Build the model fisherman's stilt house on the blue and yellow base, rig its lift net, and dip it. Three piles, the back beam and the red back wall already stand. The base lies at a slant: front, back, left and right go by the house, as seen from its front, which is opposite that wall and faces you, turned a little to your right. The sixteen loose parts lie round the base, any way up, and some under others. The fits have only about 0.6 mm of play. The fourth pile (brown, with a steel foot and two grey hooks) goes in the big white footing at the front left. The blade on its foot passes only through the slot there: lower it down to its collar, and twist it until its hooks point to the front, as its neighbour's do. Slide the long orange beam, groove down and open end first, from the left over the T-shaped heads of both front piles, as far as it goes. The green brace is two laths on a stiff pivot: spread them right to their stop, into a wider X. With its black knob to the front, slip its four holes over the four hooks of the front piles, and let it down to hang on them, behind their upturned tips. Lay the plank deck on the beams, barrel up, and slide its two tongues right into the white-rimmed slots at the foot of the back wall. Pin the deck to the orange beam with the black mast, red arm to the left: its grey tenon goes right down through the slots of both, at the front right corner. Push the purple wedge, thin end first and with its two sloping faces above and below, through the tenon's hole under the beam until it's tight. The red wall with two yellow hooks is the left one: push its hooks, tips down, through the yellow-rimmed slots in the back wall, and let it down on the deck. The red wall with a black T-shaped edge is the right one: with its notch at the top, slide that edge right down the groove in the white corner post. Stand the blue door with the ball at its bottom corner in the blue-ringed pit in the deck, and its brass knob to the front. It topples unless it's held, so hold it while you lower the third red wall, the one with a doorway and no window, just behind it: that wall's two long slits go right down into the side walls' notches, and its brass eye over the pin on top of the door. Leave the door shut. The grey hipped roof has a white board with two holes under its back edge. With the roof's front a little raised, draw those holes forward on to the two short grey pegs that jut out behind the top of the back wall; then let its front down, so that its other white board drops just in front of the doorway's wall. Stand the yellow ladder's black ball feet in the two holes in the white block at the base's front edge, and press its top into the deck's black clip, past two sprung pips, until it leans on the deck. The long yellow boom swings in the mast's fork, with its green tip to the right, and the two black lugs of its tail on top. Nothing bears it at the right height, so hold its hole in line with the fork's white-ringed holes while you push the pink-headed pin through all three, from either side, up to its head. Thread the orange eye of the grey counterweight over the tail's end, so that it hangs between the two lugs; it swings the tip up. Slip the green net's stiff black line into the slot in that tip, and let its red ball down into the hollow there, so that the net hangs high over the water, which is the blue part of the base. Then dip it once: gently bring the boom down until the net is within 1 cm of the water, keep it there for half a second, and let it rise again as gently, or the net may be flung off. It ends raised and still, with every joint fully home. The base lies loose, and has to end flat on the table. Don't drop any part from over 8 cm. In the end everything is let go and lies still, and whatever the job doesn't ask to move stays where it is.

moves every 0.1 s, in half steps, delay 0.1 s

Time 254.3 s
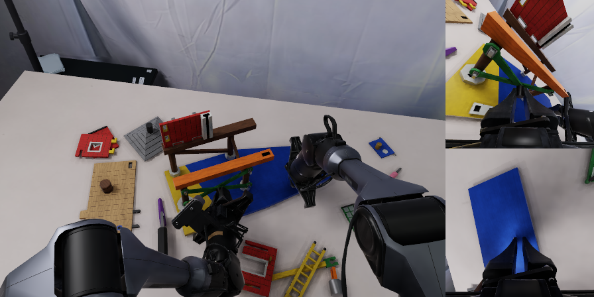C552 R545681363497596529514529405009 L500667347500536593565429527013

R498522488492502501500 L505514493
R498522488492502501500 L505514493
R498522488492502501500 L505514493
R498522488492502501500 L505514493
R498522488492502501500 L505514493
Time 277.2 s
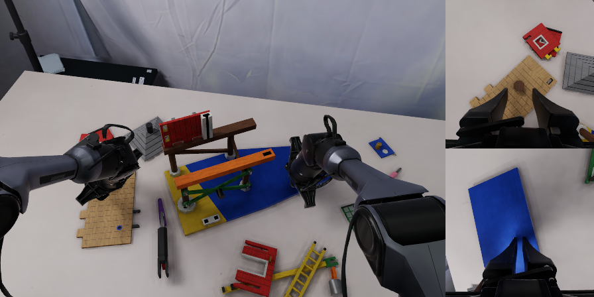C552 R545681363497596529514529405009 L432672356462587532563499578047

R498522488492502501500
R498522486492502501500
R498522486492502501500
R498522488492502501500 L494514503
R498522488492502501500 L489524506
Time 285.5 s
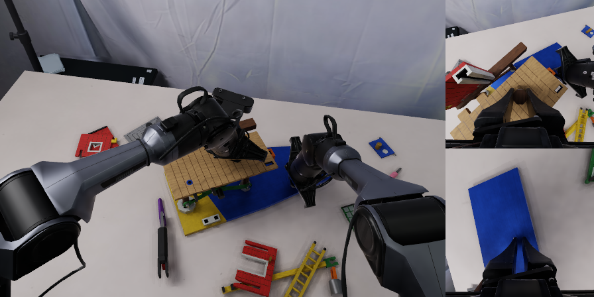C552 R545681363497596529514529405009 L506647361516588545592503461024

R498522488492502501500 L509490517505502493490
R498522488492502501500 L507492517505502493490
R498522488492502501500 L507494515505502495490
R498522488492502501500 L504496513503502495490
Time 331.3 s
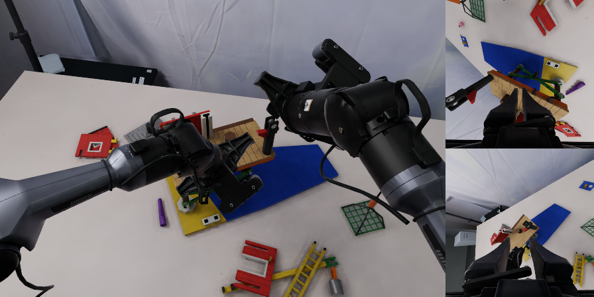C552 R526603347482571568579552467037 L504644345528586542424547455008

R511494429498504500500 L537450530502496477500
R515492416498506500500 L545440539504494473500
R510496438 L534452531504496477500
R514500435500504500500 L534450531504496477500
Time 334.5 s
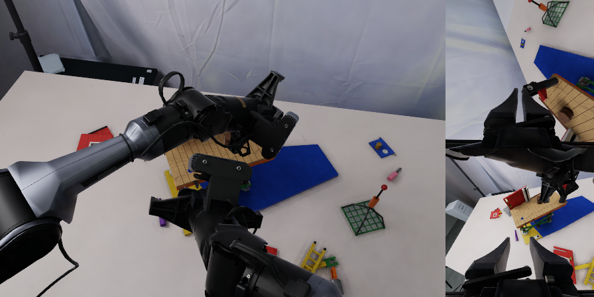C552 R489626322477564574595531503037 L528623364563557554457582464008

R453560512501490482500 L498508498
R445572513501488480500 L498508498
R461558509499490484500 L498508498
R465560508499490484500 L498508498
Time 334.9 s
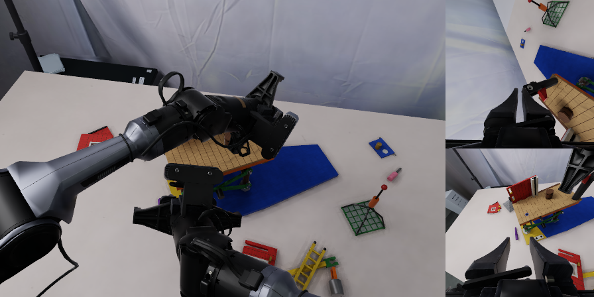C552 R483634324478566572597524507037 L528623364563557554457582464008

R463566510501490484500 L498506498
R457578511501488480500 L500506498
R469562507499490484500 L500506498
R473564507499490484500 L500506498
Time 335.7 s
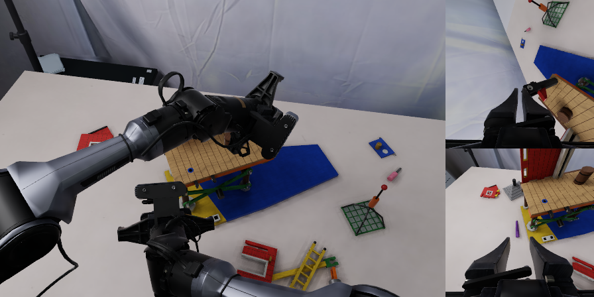C552 R472656327482571568598508517037 L528623364563557554457582463008

R486564511500494486500
R486568511500492486500
R489564510500494486500
R495546507500496490500
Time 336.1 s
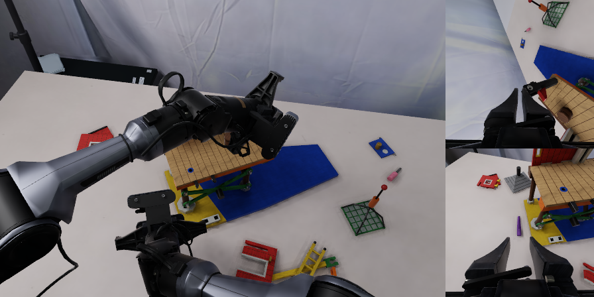C552 R469664328483572567598503522037 L528624364563557554457582463008

R498536511501498492500
R500530514
R501528516
R503526516
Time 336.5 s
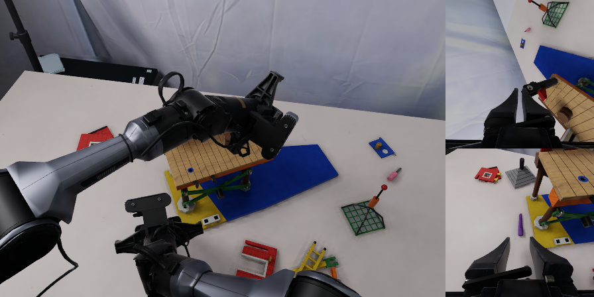C552 R467670329483574566597500524037 L528624363563557554457582463008

R502524514
R502524514
R502524514
R504522512
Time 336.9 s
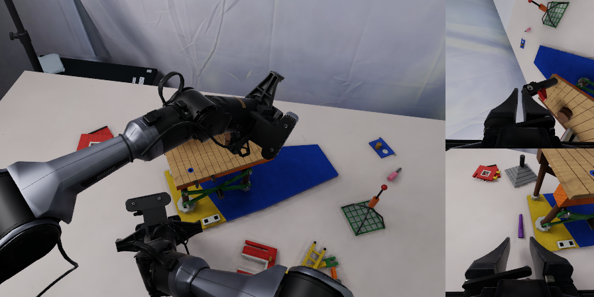C552 R466673331483574566597500524037 L528624363563557554457582463008

R505518507
R507514505
R507510503
R507510503
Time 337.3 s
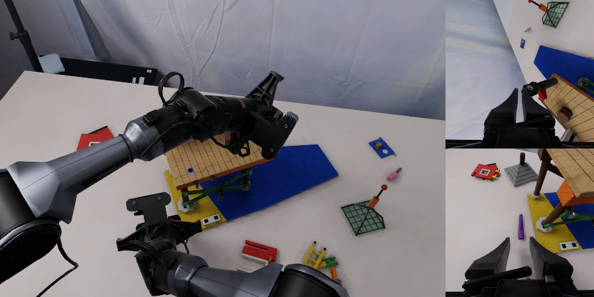C552 R466674332483573566597500524037 L528624363563557554457582463008

R507510503
R507510503
R507508503
R507504503
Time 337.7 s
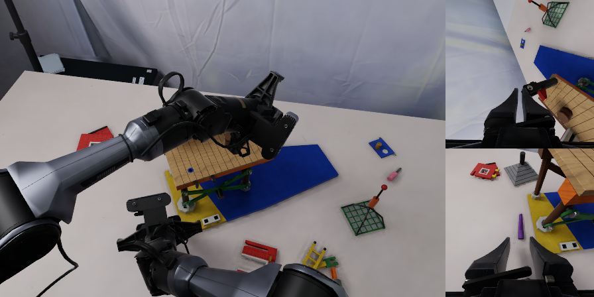C552 R466675332484573566597500524037 L528624363563557554457582463008

R504502501
R504502501
R504502501
hold
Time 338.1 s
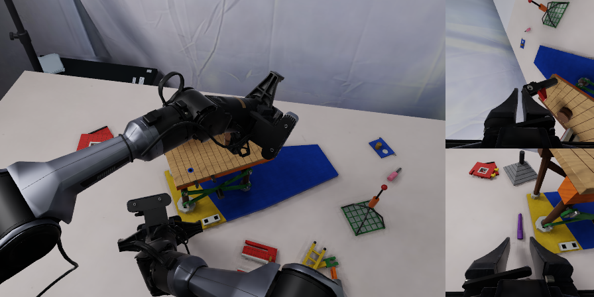C552 R467675332484573566597499524037 L528624363563557554457582463008

hold
hold
L500506500
L500512500
L500514500
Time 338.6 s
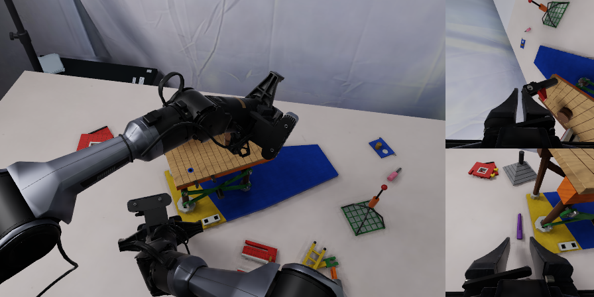C552 R467675332485573566597499524037 L528624363563556554457583463008

L498512500
L498512500
L498512500
L498512500
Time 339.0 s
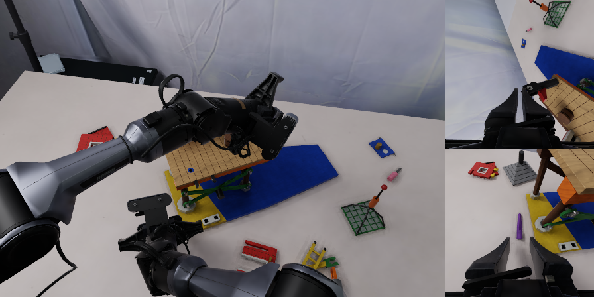C552 R467675332485573566597499524037 L528624364563555554458583464007

L498512500
L498512500
L498512500
L498510500
L498510500
L498510500
L498510500
L498510500
L498510500
L498510500
L498510500
L498510500
R497510509498500498500 L498510500
R496520515496500499500 L498510500
R497524517 L498510500
R496516511494500503500 L498510500
R491512508 L498510500
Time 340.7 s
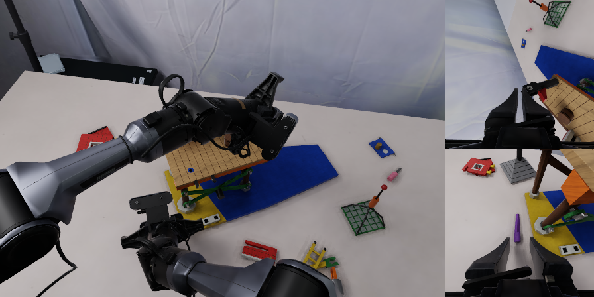C552 R467678335486574566597497523037 L528624364563555554458583464007

R487510508 L498510500
R487512508 L498510500
R487512508 L498510500
R488512510 L498510500
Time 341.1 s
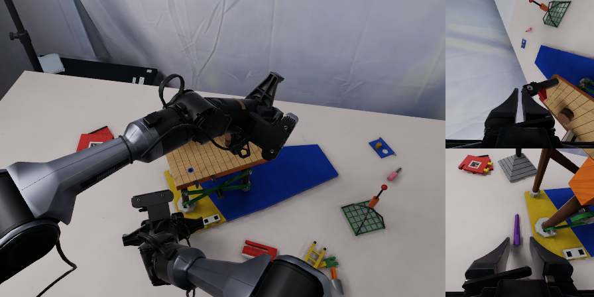C552 R467681337486575565597498523037 L528624364563555554458583464007

R487508508 L498510500
R488504504 L498510500
R490500502 L498510500
R490498500 L498510500
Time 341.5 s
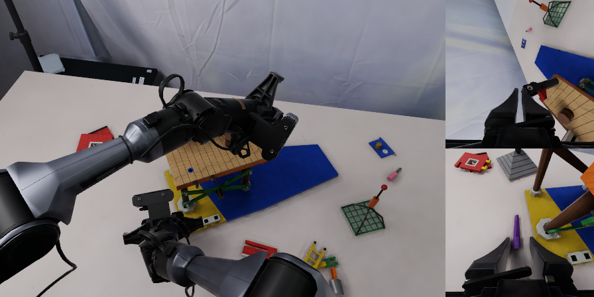C552 R467682338486575565597498522037 L528624364563555554458583464007

R490498500 L498510500
R490498500 L498510500
R492498499 L498510500
R496500499 L498510500
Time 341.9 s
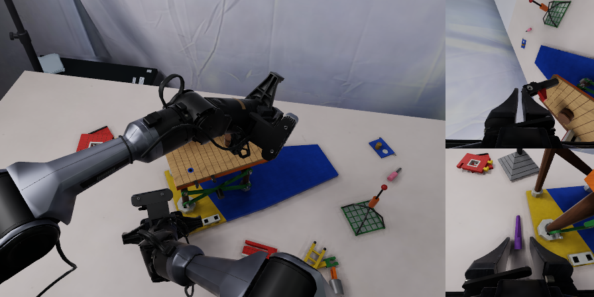C552 R466682338485575564597499523037 L528624364563555554458583464007

L498510500
L498510500
L498510500
L498510500
L498510500
L498510500
R500500500502500500463 L498510500
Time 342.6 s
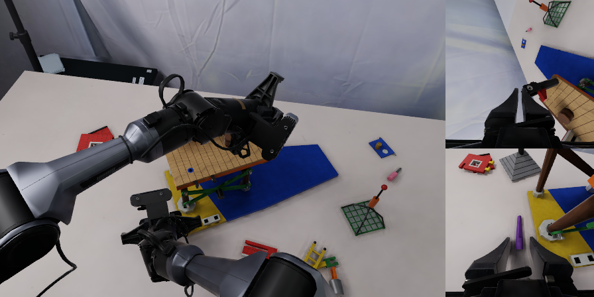C552 R466682338485575564597500524037 L528624364563555554458583464007

R500500500502500500463 L498510500
R500500500502500500478 L498510500
R500500500502500498488 L498510500
R500500498502498498488 L498510500
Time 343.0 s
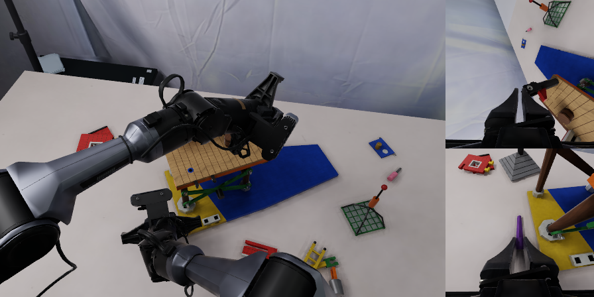C552 R466682338485575564597500523013 L528624364563555554458583464007

R500500498502498498489 L498510500
R500500498 L498510500
L498510500
L498510500
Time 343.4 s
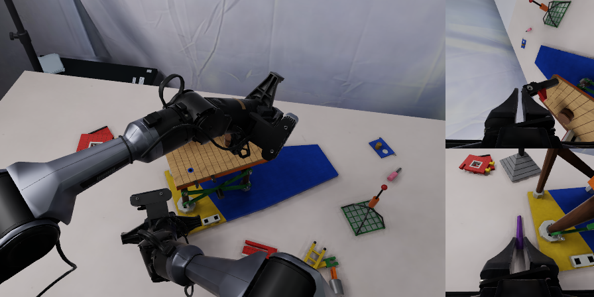C552 R466682338484575565597499524013 L528624364563555554458583464007

L498510500
L498510500
L498510500
L498510500
L498510500
L498510500
L498510500
L498510500
L498510500
L498510500
R502470500 L498510500
R502440500498502500490 L498510500
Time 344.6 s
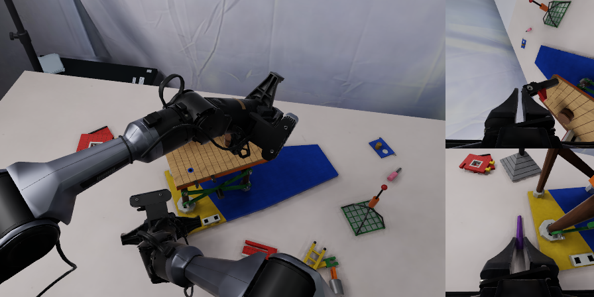C552 R466682338485575565597499524013 L528624364563555554458583464007

R510408488501498504490 L498510500
R516384477502496510490 L498510500
R531370468504492513490 L498510500
R544370460504490513490 L498510500
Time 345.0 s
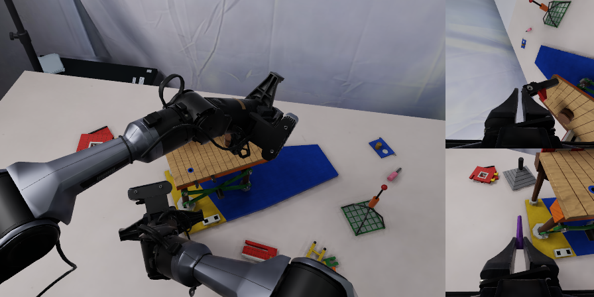C552 R468669335483574565597499526013 L528624364563555554458583464007

R558376458506488513490 L498510500
R570380458507488515490 L498510500
R583392460511488518490 L498510500
R591398461513490520490 L498510500
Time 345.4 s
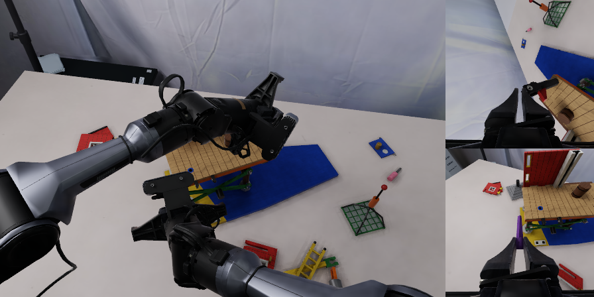C552 R477652329477571566595502531013 L528624364563555554458583464007

R586420467513492518490 L498510500
R577436475513492516490 L498510500
R572448480512494514490 L498510500
R548460486510494511490 L498510500
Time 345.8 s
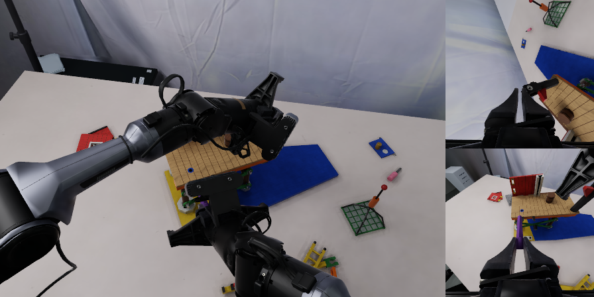C552 R494638322468565570594509534013 L528624364563555554458583464007

R551466488510496512490 L498510500
R559470486512496514490 L498510500
R572470484515498516490 L498510500
R553474489512498512490 L498510500
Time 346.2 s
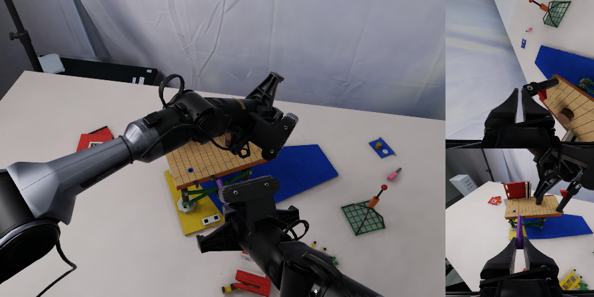C552 R505634319465559572593511536013 L528624364563555554458583464007

R554480493512498514490 L498510500
R562486494512500514490 L498510500
R574490492515500516490 L498510500
R552490493511500514490 L498510500
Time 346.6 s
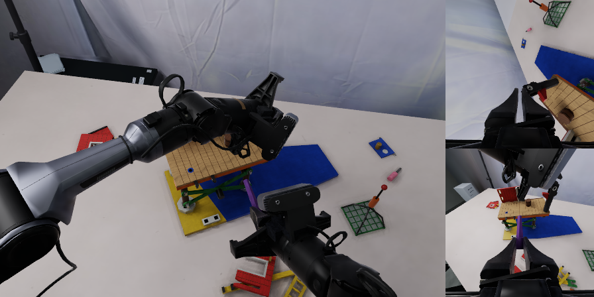C552 R515632318463554576593513536013 L528624364563555554458583464007

R546500509507498517490 L498510500
R550510522503498518490 L498510500
R553516528499498518490 L498510500
R541528540490494524490 L498510500
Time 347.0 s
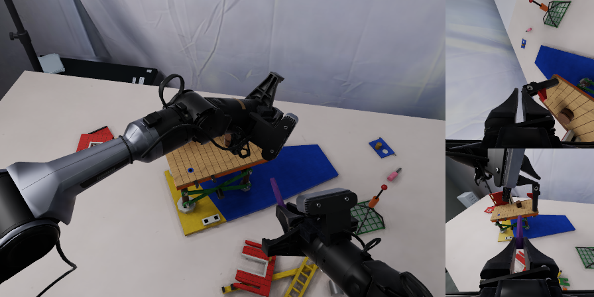C552 R526634319462548579592520533013 L528624364563555554458583464007

R531536552483492529490 L498510500
R518528548485492529490 L498510500
R511526553485490531490 L498510500
R510530559482488536490 L498510500
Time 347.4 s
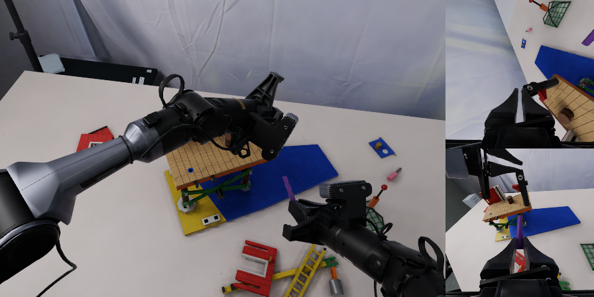C552 R534642327454551572588535532013 L528624364563555554458583464007

R506520548487490529490 L498510500
R501526544485490531490 L498510500
R498534549483488533490 L498510500
R499526541488490526490 L498510500
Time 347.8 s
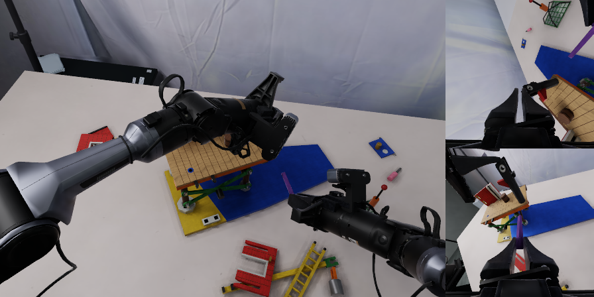C552 R535650334442552563580552530013 L528624364563555554458583464007

R494524537490490524490 L498510500
R489522534492490524490 L498510500
R490522536492492524490 L498510500
R492512528495494519490 L498510500
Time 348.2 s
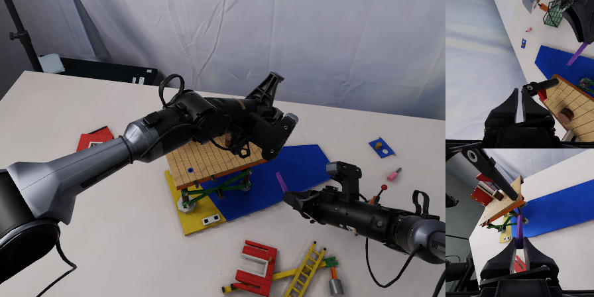C552 R534656339434550556572563529013 L528624364563555554458583464007

R490498528500494512490 L498510500
R488490528502494510490 L498510500
R486486527503496508490 L498510500
R484486523503496508490 L498510500
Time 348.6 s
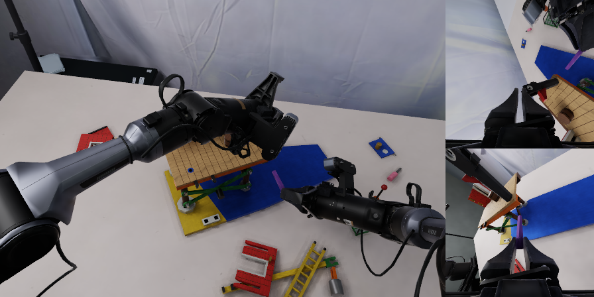C552 R533660343430548552568568528013 L528624364563555554458583464007

R483486521503494508490 L498510500
R483486521503496508490 L498510500
R489486518503498506490 L498510500
R492486513505500505490 L498510500
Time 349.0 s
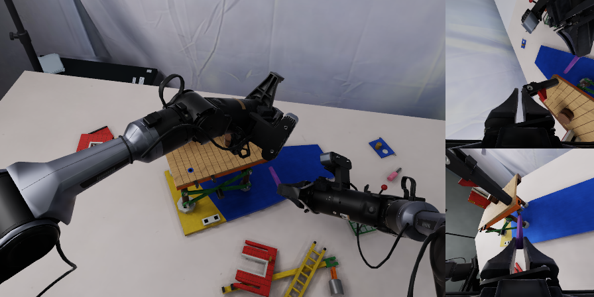C552 R531660345428548551566569529013 L528624364563555554458583464007

R496488513505500505490 L498510500
R498488512503502506490 L498510500
R498488514503502506490 L498510500
R498486514505502505490 L498510500
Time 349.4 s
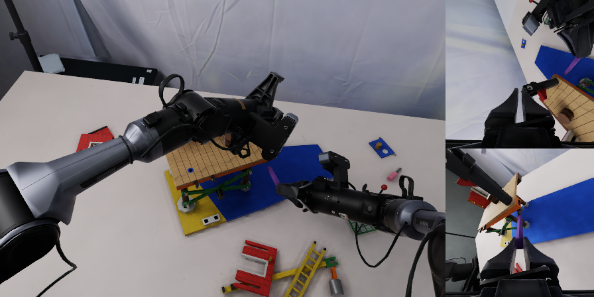C552 R531660346428548551566569528013 L528624364563555554458583464007

R498486514505502503490 L498510500
R498486512505502503490 L498510500
R498486514505502503490 L498510500
R500488512 L498510500
